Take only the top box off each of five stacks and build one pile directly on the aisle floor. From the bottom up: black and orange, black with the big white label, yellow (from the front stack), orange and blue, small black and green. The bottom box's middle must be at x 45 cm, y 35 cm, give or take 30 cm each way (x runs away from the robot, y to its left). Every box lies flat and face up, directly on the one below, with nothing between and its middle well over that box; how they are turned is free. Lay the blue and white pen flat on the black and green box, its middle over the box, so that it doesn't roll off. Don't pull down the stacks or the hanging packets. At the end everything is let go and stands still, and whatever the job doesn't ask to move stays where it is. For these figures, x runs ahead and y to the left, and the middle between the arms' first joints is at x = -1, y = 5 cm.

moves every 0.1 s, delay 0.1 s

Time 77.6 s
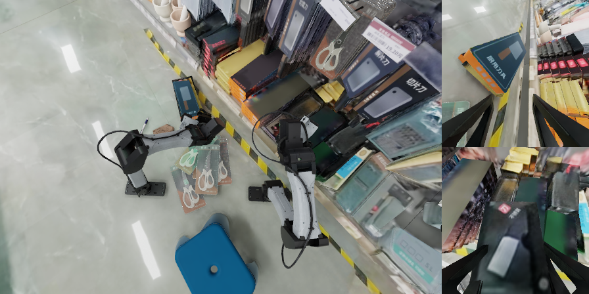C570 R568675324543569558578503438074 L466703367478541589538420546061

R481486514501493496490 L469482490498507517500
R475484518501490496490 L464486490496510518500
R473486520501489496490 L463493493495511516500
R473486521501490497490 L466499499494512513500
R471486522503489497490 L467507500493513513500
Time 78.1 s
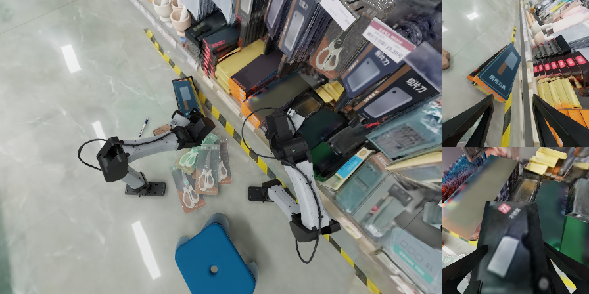C570 R556673330533570563588501452074 L455697363481541589554429544061

R468486524504489498490 L470509499492514512500
R466487525505488498490 L472507499493515511500
R463487527505488498490 L473507499493516510500
R475485521505491499490 L482506499495512508500
R473486521505491499490 L483507499495512508494
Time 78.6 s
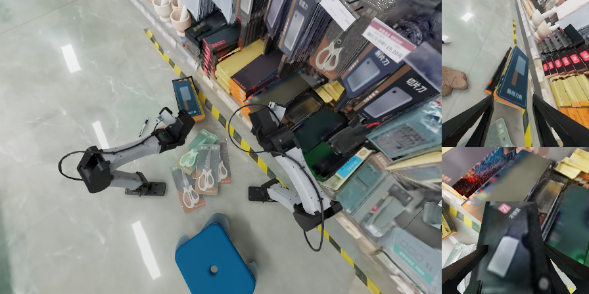C570 R542674338523571567595500468074 L442699363489547587569440541061

R469489521505489499490 L481508499494513509494
R460491524504486499490 L472511498493514510500
R469491520504489499490 L480506498495511507500
R468491520504489500490 L483507498495513507500
R464491520504488501490 L482509498493514507500
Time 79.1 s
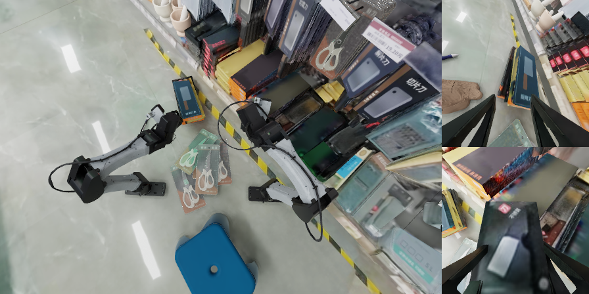C570 R532675344515570569598499479074 L434700364496552585578449535056

R456492524504486501490 L473512497492514509500
R464492520504489501490 L482509496494512507500
R464492521504488501490 L484512493493514508495
R462492522504488501490 L481516492491515509495
R455493525504486501490 L473518492489515510500
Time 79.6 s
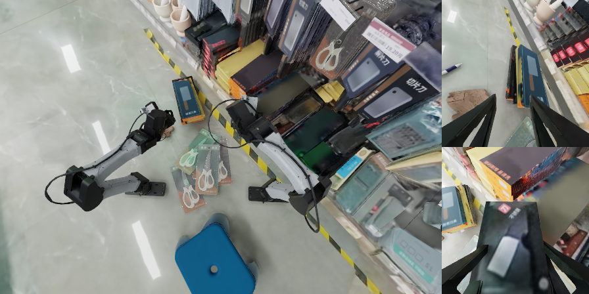C570 R519677350506570571600499492074 L424700365502557582585456528051

R463493520504488502490 L481515491491512508500
R463493521504488502490 L485516490491514508500
R461492523504488502490 L483517490490516509500
R454495527504487502490 L474517491490516510500
R462495522503489502490 L482515490491513507500
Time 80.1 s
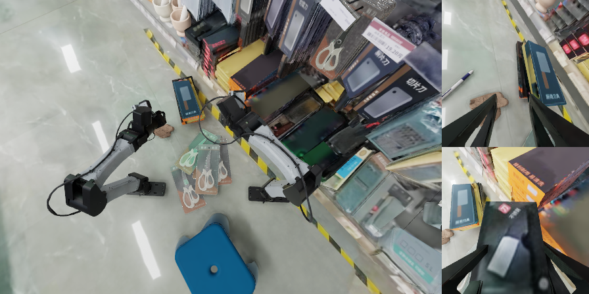C570 R507680357497571571600499505074 L413703365505564577592468522051

R463495522504489502490 L486513490492515507500
R461493524504489502490 L485511491491516507500
R454494528505488502490 L477510492491516508500
R462495523504490502490 L485506494493513506500
R462497522504490502490 L489505496493515505494
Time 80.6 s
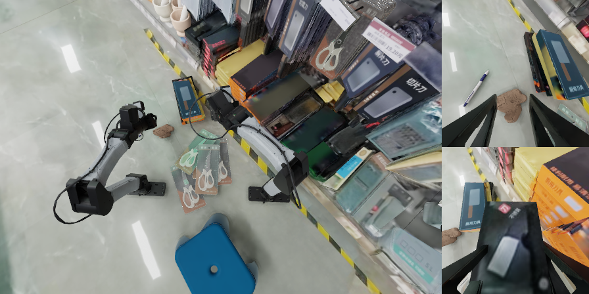C570 R495684365490571570599499515074 L403706363507571570597478513051

R461496525504490502490 L486507496492516506494
R454496530505490503490 L478508496491516507500
R462496523504491502490 L486507496493514505500
R463499522503491502490 L488507495493515505500
R462498524504491502490 L486508494492516505500
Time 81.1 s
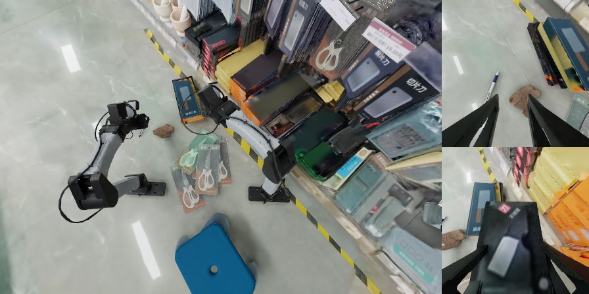C570 R484688372485571568598499522074 L395708363510577563599487500046

R455499530504490503490 L478507495491516506500
R464499523504491502490 L486506495493513504500
R463501522503491502490 L488509494492514504495
R461500523503491502490 L487512493492515504495
R454500529504490502490 L479514494491516505500
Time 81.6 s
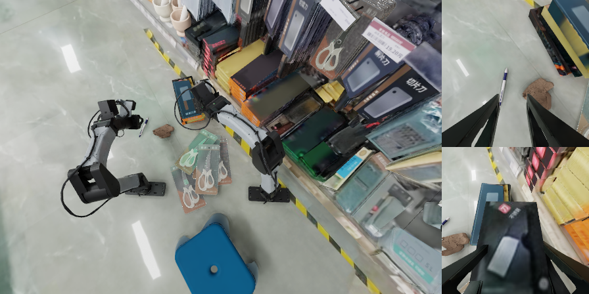C570 R474691381480571568596500529074 L386709363510582556599496488041

R463502521503491502490 L486511494492513503500
R464506520502491501490 L493521494494511501500
R462504522502490501490 L498531495495510500500
R456503528503490502490 L496542495495508499500
R467506518502491500490 L498537495496506499500
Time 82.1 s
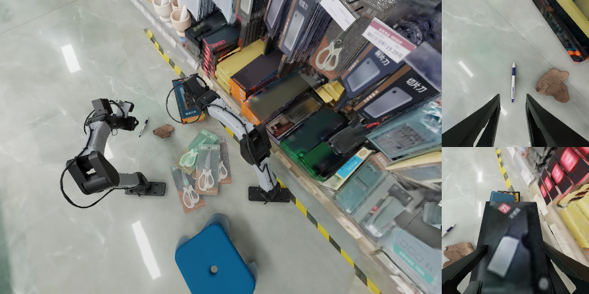C570 R461693391473568568594502535074 L380717362511587548597501477041

R470516514500491498490 L501523497498504498500
R468520514499491498490 L502508501501503498500
R463519518500490499490 L503506501501502498500
R470528512499491499490 L503506500501501497500
R480534504498492498490 L503507499500501497500
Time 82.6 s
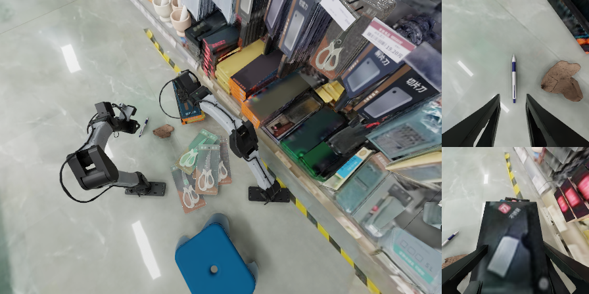C570 R450700399469567567591502541074 L379721362511588547597501474041

R487527499499494498490 L503507498499500497500
R488523500501495499490 L503506497
R488521501502496500490 L502504498
R488518502502496501490 L501502499
R488510502503496502490
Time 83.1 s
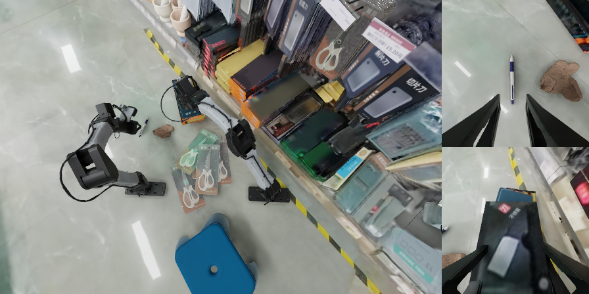C570 R450710398470571564590500543074 L380723362514588546596499474041

R488506503503496502490
R489506502503496502490
R489506502503496502490
R490509501502496501490
R490507501503496502490
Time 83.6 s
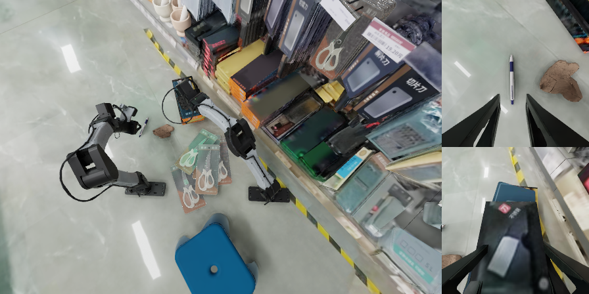C570 R450714398469571564590500543074 L380723362514588546596499473041

R490505501503496502490
R491504500502496501490
R493503498501496500490
R493503497500496500490
R493503497500496500490
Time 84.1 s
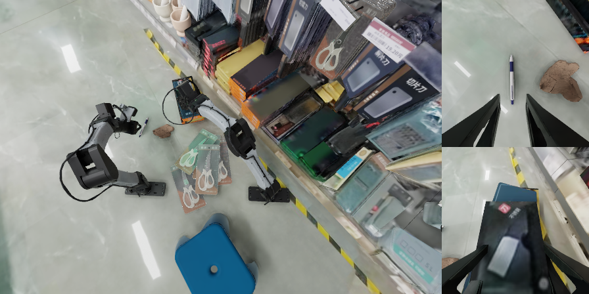C570 R449714399468568566590501543074 L380723362514588546596499473041

R494503497500497500490
R494503497500497500490
R494503497500497500490
R494503497
R495502497
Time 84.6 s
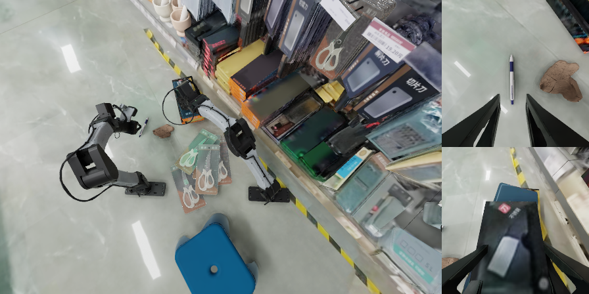C570 R448714399467568565590501544074 L380723362514588546596499474041

R496502498
R499502500
R501502501
R502502502
R502502502
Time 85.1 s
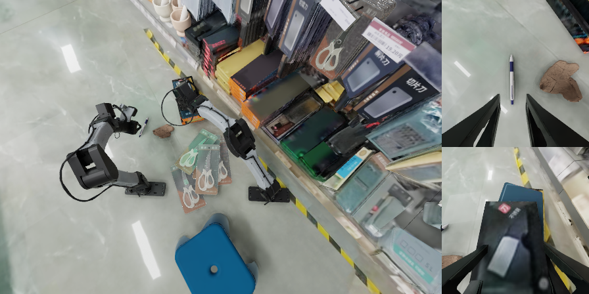C570 R447714398465568565589501546074 L380723362514588546597499474041

R502502502
R502502502
R502502501
R502502501
R502502502
R502502501
R502502501500500499524 L501512506
R501502501500500499524 L501525513
R501502501500500499517 L502535518
L502537519
R503488495 L503527518503500502500
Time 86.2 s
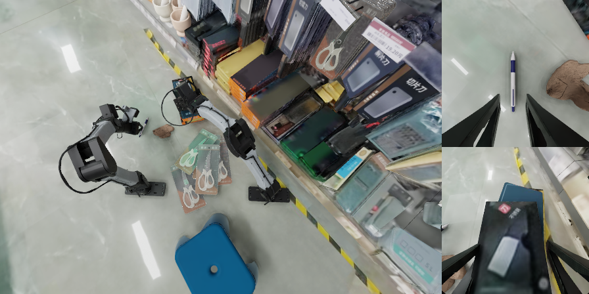C570 R447714398465568565589501546097 L380733364515589543597496475041

R505474490 L503518517505500502500
R507469489 L502510513505500502500
R509455485 L503509510504501502500
R512441481 L504510508503501502500
R511435480 L505510506
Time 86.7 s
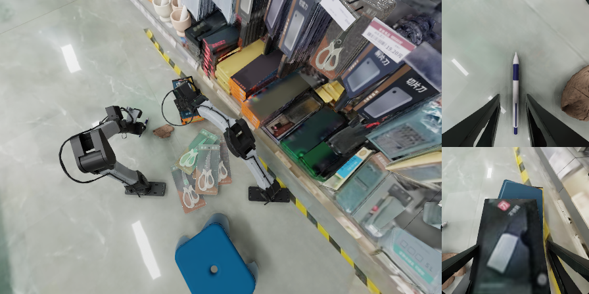C570 R448714396467571562589500546097 L379739368514588546597497476041

R512426478503500503500 L505507504
R515423475503501503500 L504503503
R516431476503501503500 L504502502
R523441472502501502500 L504502501
R531451468 L505503500
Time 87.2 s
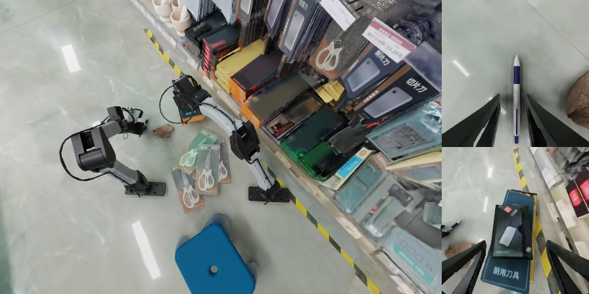C570 R451697391466569563588501547097 L380740369513587547597498476041

R536460464 L504502500
R538464464 L502501500
R537464467503501503500
R537467469503501503500
R536465470504501504500
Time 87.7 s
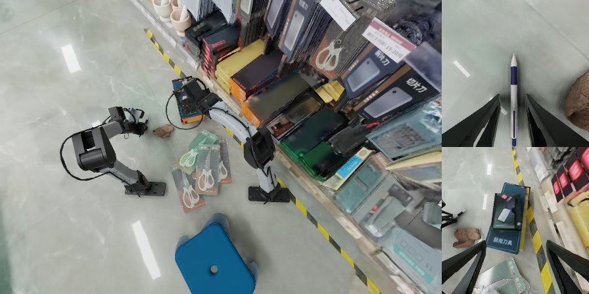C570 R465692377468572561588499547097 L380740369513587547597499475041

R535464470505501505500
R537466471505501505500
R538467471504501504500
R539468472504500504500
R538472471503500503500
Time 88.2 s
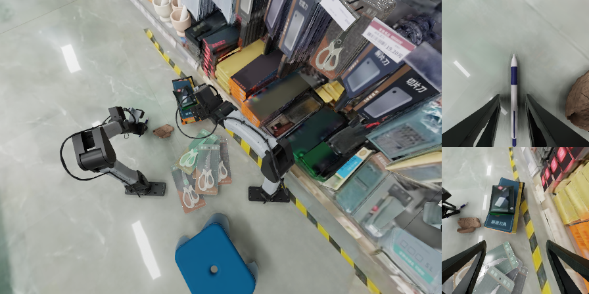C570 R477685367467570563589500546097 L380740369513587547597499475041

R539476468502500503500
R539478466
R538481466
R530485473
R526489475
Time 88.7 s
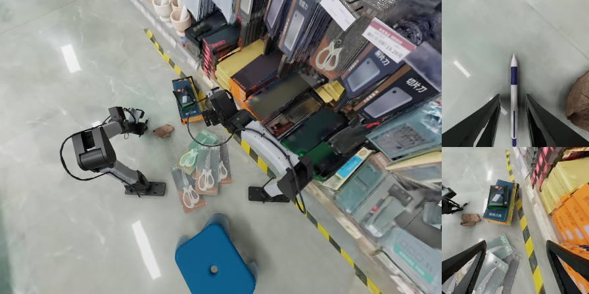C570 R490678357466567566589501545097 L380740369513587547597499475041

R523494477
R523496476
R522493478
R519491480
R518493482
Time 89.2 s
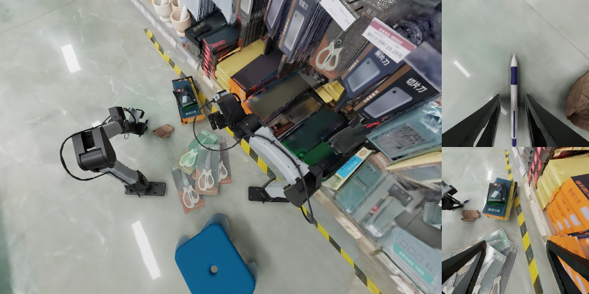C570 R495677353466568565589501546097 L380740369513587547597499475041

R516494482
R516496483
R515495483
R515495483
R513495485
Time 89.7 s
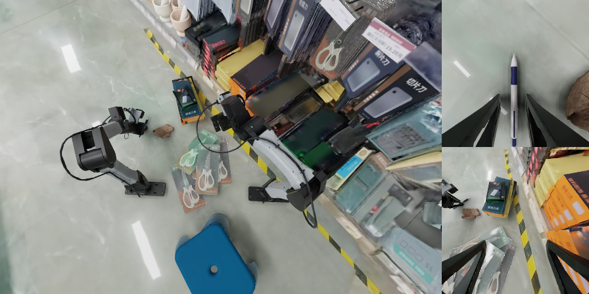C570 R498676351466568565589500546097 L380740369513587547597499475041

R511496487
R509496489
R509497489
R509497489
R509496489
R507496491
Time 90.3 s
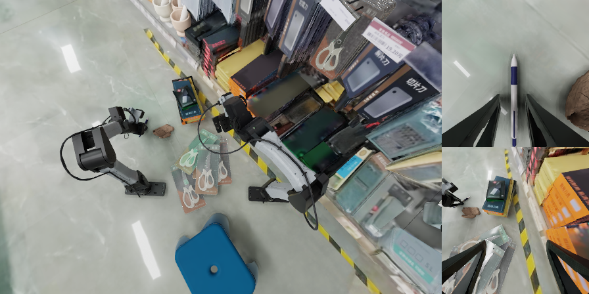C570 R500676349466568565589501546097 L380740369513587547597499475041

R504497494
R501501497
R500502499
hold
hold
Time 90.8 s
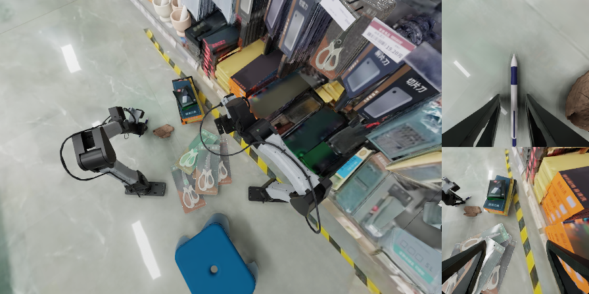C570 R501675347465568564589501546097 L380740369513587547597499475041

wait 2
L500500500500500500495
L500500500500500500495
L500500500500500500490
L500500500500500500490
L500500500500500500490
